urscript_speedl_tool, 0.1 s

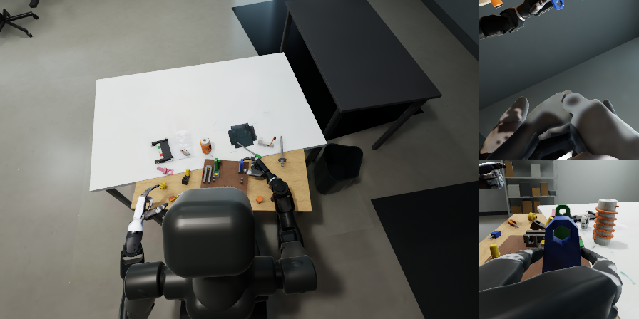R 32 1047 532, -100 -1 4, 4 0 100, 41, tips -22 101 166, -25 162 182, -27 98 112, -46 102 113, -63 103 107. L -307 950 334, 90 -22 38, -44 -33 84, 73, tips 47 93 160, 49 186 161, 42 111 102, 62 113 95, 77 117 89. Camera 1125, 1 88 47, 100 -2 0

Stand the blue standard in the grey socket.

speedl(in_tool([0.002, -0.003, -0.001, 0.00, 0.00, 0.00]), a=5) # right
rq_move(255) # right
set_thumb([0.000, 0.000, 0.000]) # right
set_index([0.000, 0.000, 0.000]) # right
set_middle([0.000, 0.000, 0.000]) # right
set_ring([0.000, 0.000, 0.000]) # right
set_little([0.000, 0.000, 0.000]) # right
speedl(in_tool([0.000, 0.000, 0.000, 0.00, 0.00, 0.00]), a=5) # left
rq_move(0) # left
set_thumb([0.000, 0.000, 0.000]) # left
set_index([0.000, 0.000, 0.000]) # left
set_middle([0.000, 0.000, 0.000]) # left
set_ring([0.000, 0.000, 0.000]) # left
set_little([0.000, 0.000, 0.000]) # left
